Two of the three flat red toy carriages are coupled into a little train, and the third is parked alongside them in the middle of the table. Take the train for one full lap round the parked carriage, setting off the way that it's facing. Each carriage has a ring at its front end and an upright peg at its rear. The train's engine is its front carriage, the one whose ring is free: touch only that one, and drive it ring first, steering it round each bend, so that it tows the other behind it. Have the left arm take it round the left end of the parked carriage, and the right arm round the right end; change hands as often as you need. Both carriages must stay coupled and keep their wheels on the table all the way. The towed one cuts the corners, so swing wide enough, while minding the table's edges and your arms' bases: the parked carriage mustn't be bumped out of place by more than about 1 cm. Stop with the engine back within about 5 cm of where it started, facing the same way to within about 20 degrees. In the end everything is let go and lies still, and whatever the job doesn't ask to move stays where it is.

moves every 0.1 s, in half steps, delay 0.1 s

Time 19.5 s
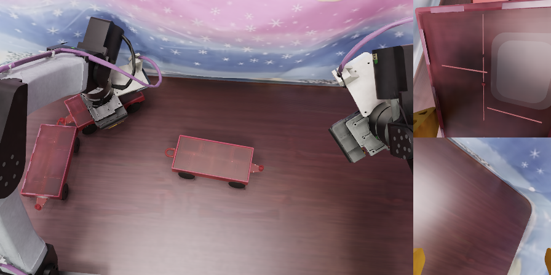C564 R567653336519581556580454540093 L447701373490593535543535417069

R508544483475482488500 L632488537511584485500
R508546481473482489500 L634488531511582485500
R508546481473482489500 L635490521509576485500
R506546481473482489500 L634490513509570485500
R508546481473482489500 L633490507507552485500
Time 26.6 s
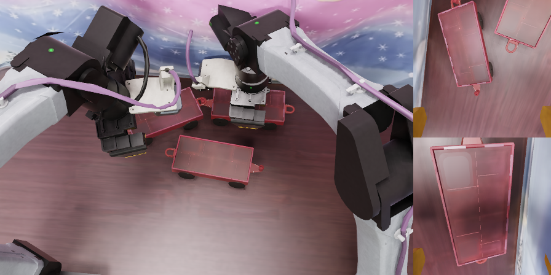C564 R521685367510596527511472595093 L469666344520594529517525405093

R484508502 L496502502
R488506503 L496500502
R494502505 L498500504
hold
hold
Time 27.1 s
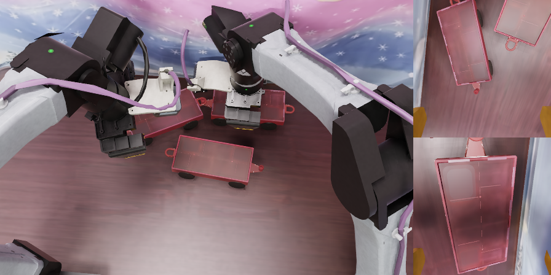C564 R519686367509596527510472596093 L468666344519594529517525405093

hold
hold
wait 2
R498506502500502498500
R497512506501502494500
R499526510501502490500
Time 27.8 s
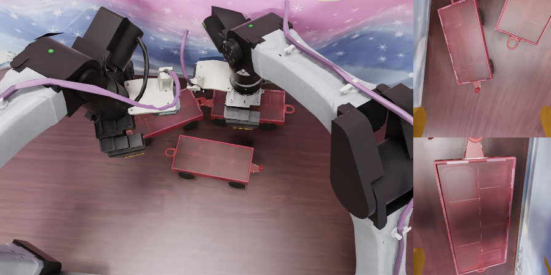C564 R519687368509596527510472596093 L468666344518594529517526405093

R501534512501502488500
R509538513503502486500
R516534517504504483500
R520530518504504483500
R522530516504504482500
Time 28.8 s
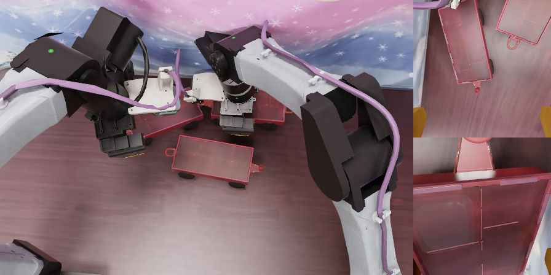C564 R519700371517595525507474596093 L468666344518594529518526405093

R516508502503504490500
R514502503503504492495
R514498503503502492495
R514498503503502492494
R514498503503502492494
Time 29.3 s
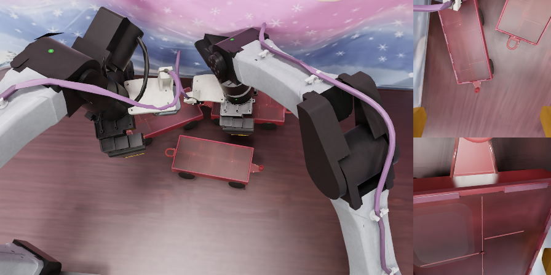C564 R519702371518595525507474596088 L468666344518594529518526405093

R514498503503504492494
R512498501503502492494
R510500499501502494494
R508500497500502496494
R504502496500502498494
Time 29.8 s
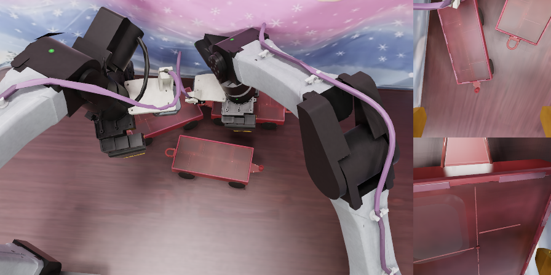C564 R520701372521594526507472596077 L468667344518594529518526405093

R504502496498502498494
R502502496498502500494
R502502496498502500494
R500502498498502500495
R500502498500500500495
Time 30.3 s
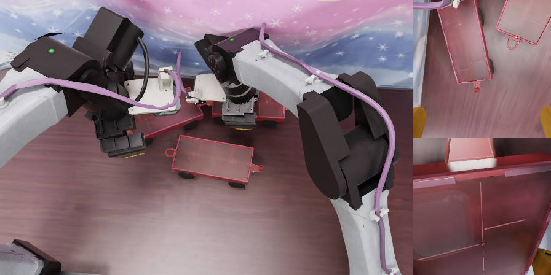C564 R521701372522594527507471596071 L468667344518594529518526405093

R500502498498500500507
hold
hold
R506492495502508502500 L500500498498498498500
R514484495504516504500 L499500494498496498500
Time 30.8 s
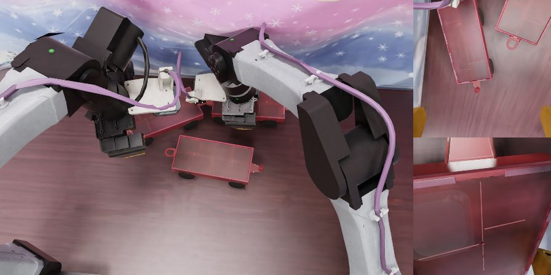C564 R521701372522594527507471595071 L468667344518594529518526405093

R531484487504532504500 L499502488494490499500
R548484477504544504500 L498502482492488499500
R566486459502558504500 L496504476488482499500
R583486446500570502500 L493506469486480499500
R592486435500580500500 L494506462482478500500
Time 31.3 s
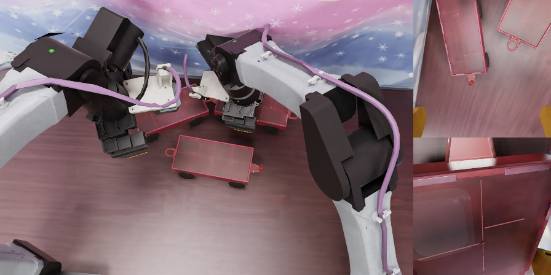C564 R525701369526594524527469591071 L468667344517594528525524406093

R589486429500584498500 L492506457482478500500
R581486420502582498500 L492506455480476502500
R574488414502578498500 L491506453480476502500
R573488402500568498500 L491506451480476502500
R574490398500560498500 L491504453482476504500
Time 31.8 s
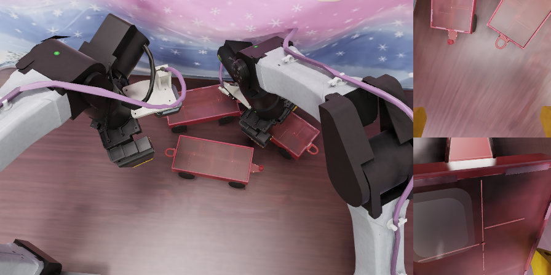C564 R538701357535593511565467569070 L468668339515596523538516409093

R569490389498562500500 L489504451482476504500
R563490383498564500500 L489504451482476504500
R547490383496572502500 L485504451482476504500
R532488380496578504500 L485504451482476506500
R517488382496584504500 L485504449480476506500
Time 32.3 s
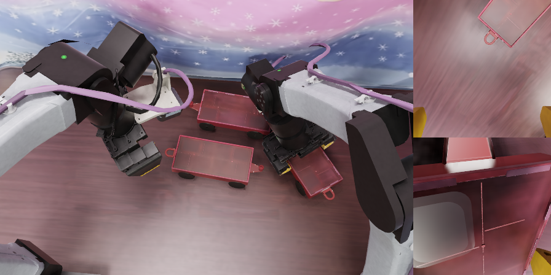C564 R550701338540592498584465541070 L468669334513598517551509414093

R508488379494588505500 L485504447480476506500
R494486380495590507500 L485504447480476506500
R484486379495590507500 L485504445480476506500
R470486382495590507500 L487504445480476506500
R459486385494590505500 L484504443481474508500
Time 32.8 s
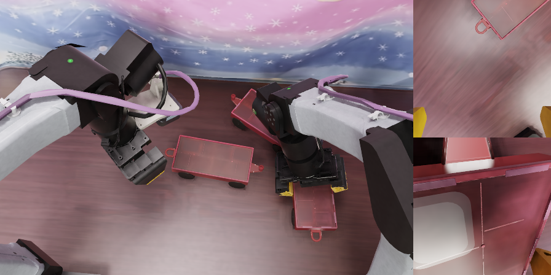C564 R551701319534592480593464494069 L468670329509599512562503422093

R449486392492590505500 L484506443481474508500
R443486395492592505500 L484506441481476508500
R436486402492592505500 L482506441481476508500
R431486408492592505500 L480508442479476508500
R424486421494588505500 L480508442479478508500
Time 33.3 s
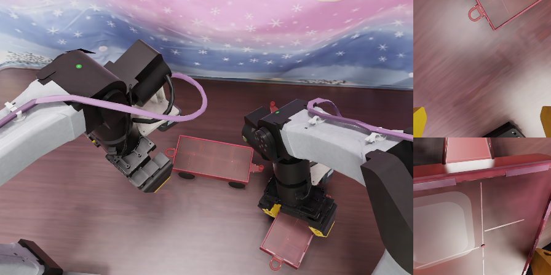C564 R541701302520592466579464450069 L469670324506600507573500432093

R421486431494586505500 L480510440479478508500
R422488445496580504500 L480510440481482510500
R425490455496574504500 L480510440481484510500
R435494468499562506500 L478510444481486510500
R442496478501550506500 L477508448483488508500
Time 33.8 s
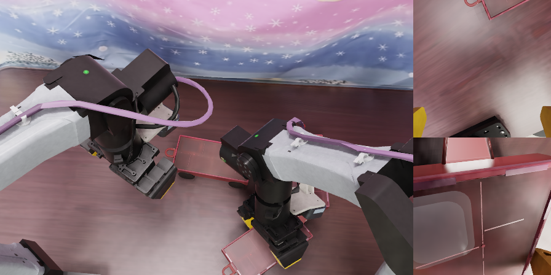C564 R527701292505592460550463421069 L469670320504600503581498441093

R459498488505532508500 L477508454485494508500
R471498495507518507500 L478508458487498507500
R482498500507510507500 L478506460487500507500
R488498501507506509500 L478506462487500507500
R492498503505504510500 L476506462487500507500
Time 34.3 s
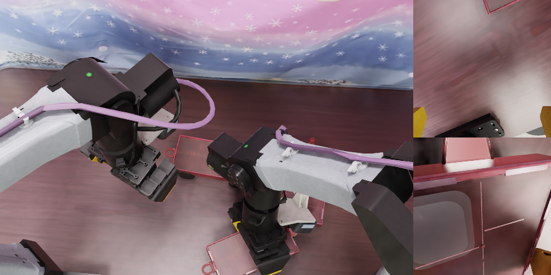C564 R521701290499592460537463415069 L469671318503600501583498444093

R494498503505502510500 L476506462489502507500
R494498501505502508500 L481504468490502505500
R494498503505502508500 L488498479494502503500
R496498502505500508500 L493498491
R496498500503500506500 L498500496
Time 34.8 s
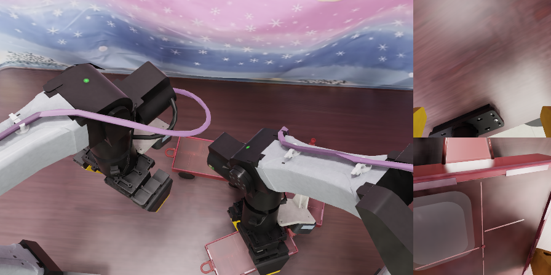C564 R520701290497592462536465413069 L467671314501600496583497444093

hold
hold
hold
hold
hold
R502498500500500500514
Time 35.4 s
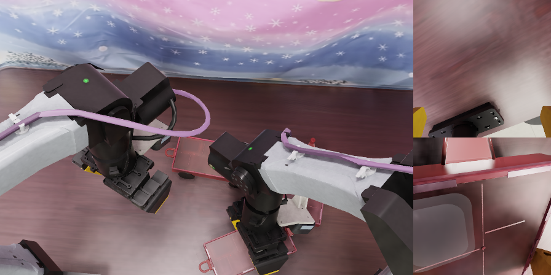C564 R519701291495593463537467413069 L466671314500600495583497444093

R500498500
R502496500
R504492498498500498494
R504490498500500498511
R504486498500498500513
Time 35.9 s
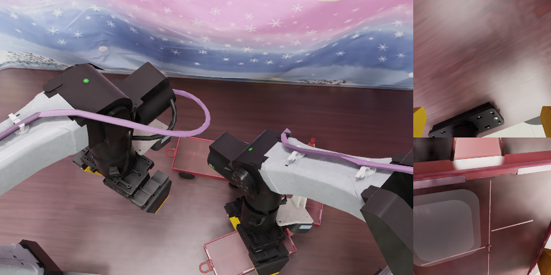C564 R519702291494593464537469413082 L466671314500600495583497444093

R504480502504498502509
R506476503508498501500
R509468507512498501500
R513464509516498500500
R521454508518496502500
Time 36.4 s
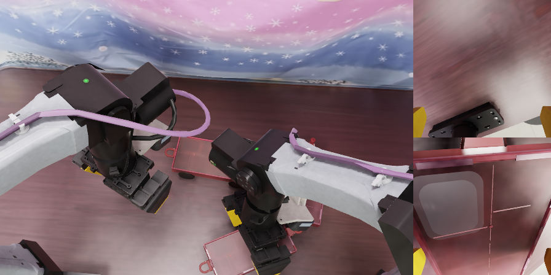C564 R518699293490595469538475411093 L466671313500600495583497444093

R527446505522494502500
R542436498512486495500 L516502498502506498500
R557430488499480488500 L532502497503510494500
R582420496490484485500 L563506488505524491500
R600404512493492487500 L591510485507534487500
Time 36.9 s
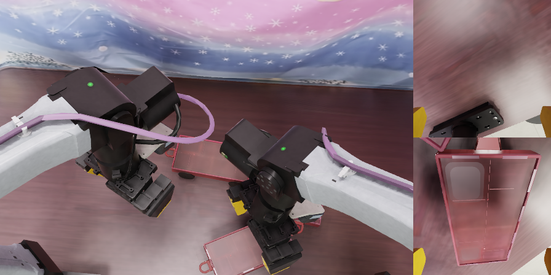C564 R520688294485597479544487411093 L468671312501600496580497440093

R621406522495506486500 L618514478509540485500
R631416521494514484500 L636516477508542483500
R638434517490524481500 L650514477510540479500
R638446515486528481500 L656514477512538477500
R638454517486532481500 L654520475512534477500
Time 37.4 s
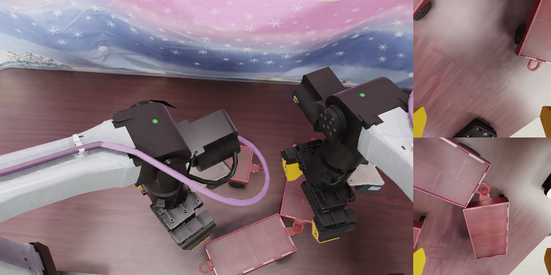C564 R541674304484597482528487405093 L488676303504600497558496418093

R636460517486534481500 L650524473512530477500
R624470514484530483500 L635526479510524479500
R612478511483528486500 L621524482508518481500
R583484504483520490500 L594518491507512487500
R560486500485514493500 L572512497507508489500
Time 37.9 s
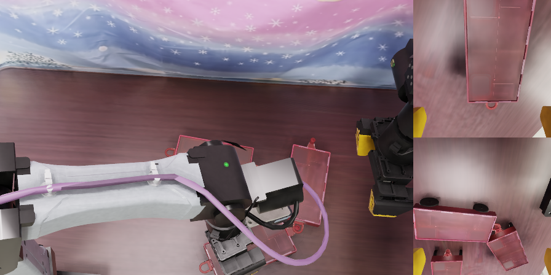C564 R565669312486598485498485401093 L509683295509600498540495408093

R533490493485504495500 L549506505505504491500
R521490488486500497500 L535500511505500493500
R513492485486496497500 L531498513505500493500
R510490483488496497500 L531498513505500493500
R510490483488496497500 L529500513505500493500
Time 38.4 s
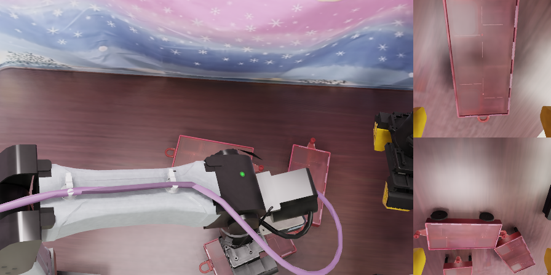C564 R569668314486598485493484402093 L513684293511599498537494407093

R511490485488498497500 L529500513505498493500
R509492485490498497500 L523500512506498495500
R505496487492498497500 L515500509
R501498488494498499500 L509498505
R499498490494500501500 L502500504
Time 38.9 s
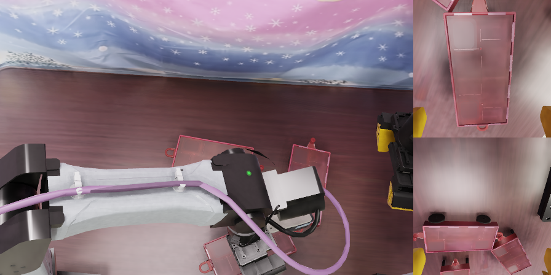C564 R571668313487598482494481402093 L516684294513599499537495407093

R497498490
R497498490
R497498490
R497498490
R497498490
R497498490
R497498490
R497498490
R497498490
R497498490 L504508500498502502500
R497498490 L510518499496502504500
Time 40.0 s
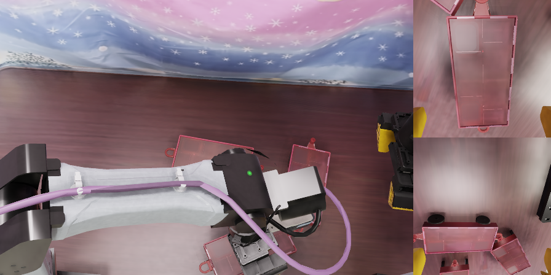C564 R571668313488597481494481402093 L517684295513599501537495407093

R497498490 L514530499497502508500
R497498490 L514538497495504509500
R497498490 L512540497495504509500
R497498490 L508540495495502509500
R497498490 L506536495495502507500
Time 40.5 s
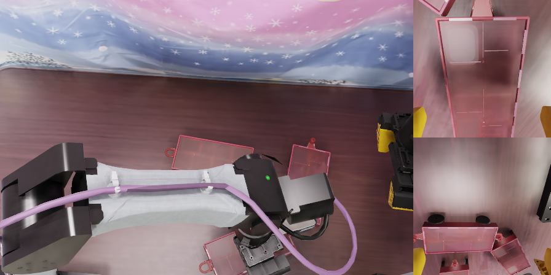C564 R571668313488597481494481402093 L518691295506600499537497407093

R497498490 L504534496496502504500
R497498490 L504532496496502504500
R497498490 L499532494494502505500
R497498490 L495530494495502507500
R497498490 L493524493495502507500
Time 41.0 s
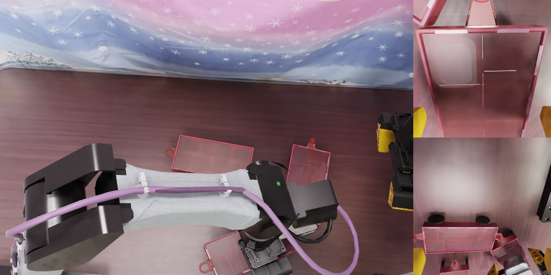C564 R571668313488597481494481402093 L520698295503600498537497407093

R497498490 L493518493494502505500
R497498490 L493512493494502505500
R497498490 L493508493496502502495
R497498490 L493506493496502502495
R497498490 L493504493496502502494
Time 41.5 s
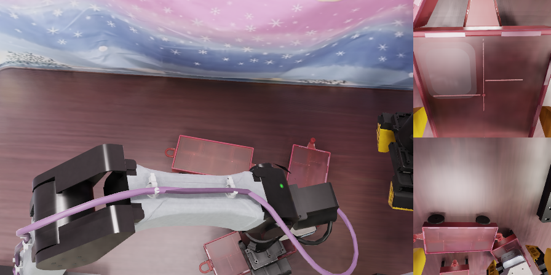C564 R571668313488597481494481402093 L519700295502600498537498407090

R497498490 L491504495496502502494
R497498490 L491504495496502502494
R499498490 L491504495496502502494
R499498490 L491504495496502502494
R499498490 L491504495496502502494
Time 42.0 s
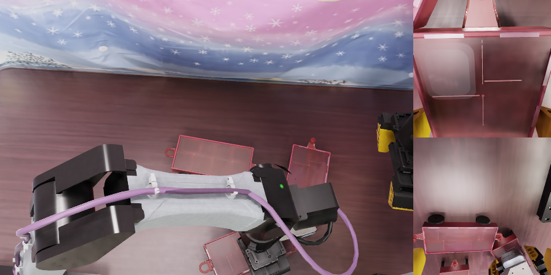C564 R571668313488597481494481402093 L520700295502600498537498407079

R499498490 L493504495496502502494
R499498490 L491504495496502502494
R499498490 L494504497496502502494
R499498490 L494504497498500502495
R499498490 L494504497498500502495
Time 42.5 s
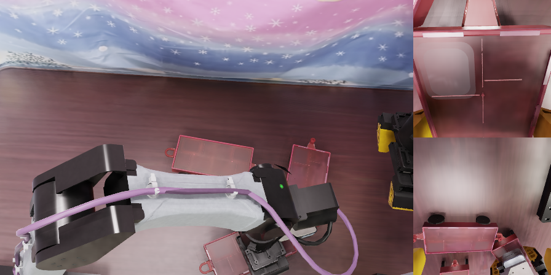C564 R571668313488597481494481402093 L519700295502600497537497407073

R497498490 L494504497498500502507
R497498490 L494504497
R497498490 L494504497
R497498490 L494504497
R497498490 L494504499
R497498490 L494504499
R497498490 L494504497
R497498490 L492496497498508500500
R497498490 L490488497500516496500
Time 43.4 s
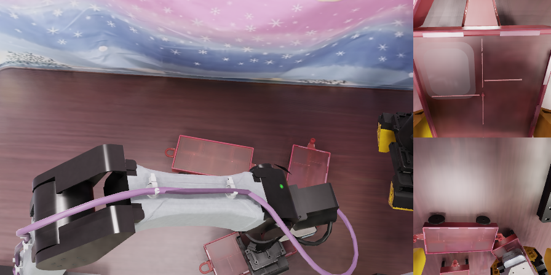C564 R571668313488597481494481402093 L519700295502600497536497407073

R497498490 L474488497500530496500
R497498490 L463488496500540496500
R499498490 L450488499502550496500
R499498490 L444488501501558494500
R499498490 L433490511501556494500
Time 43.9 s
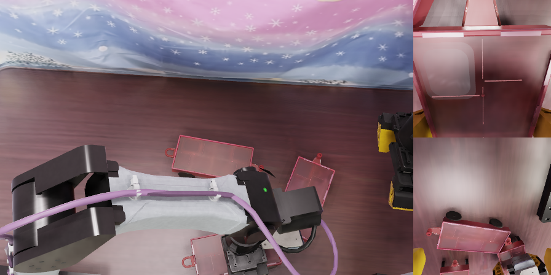C564 R571668313488597481494481402093 L512700293500600496516496401073

R497498490 L430490519501554494500
R497498490 L426490521503538494500
R499498490 L426492519503526494500
R499498490 L427492515504510496500
R499498490 L433492515504496496500
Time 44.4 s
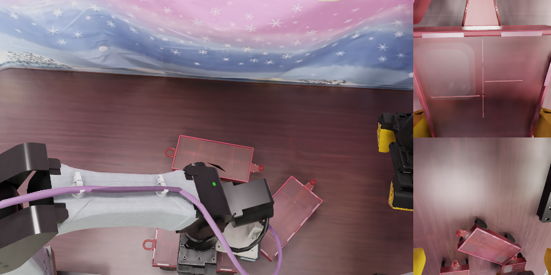C564 R571668313488597481494481402093 L494700294498600495491495401074

R497498490 L443492514504490496500
R497498490 L451492511504486496500
R497498490 L465496509504490498500
R499498490 L475502507502492500500
R499498490 L487500507502494500500
